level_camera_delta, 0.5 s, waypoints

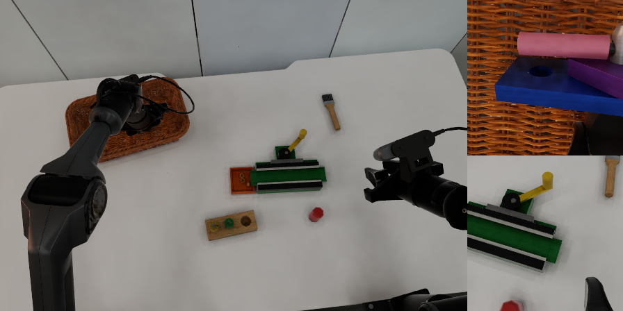R 281 639 234, -23 79 57, 93 0 37, 33. L -229 812 419, -5 98 21, 91 -4 41, 34. Camera 846, 0 92 38, 100 0 0

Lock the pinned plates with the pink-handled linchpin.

R500500500500500500501 L500505492496500501466
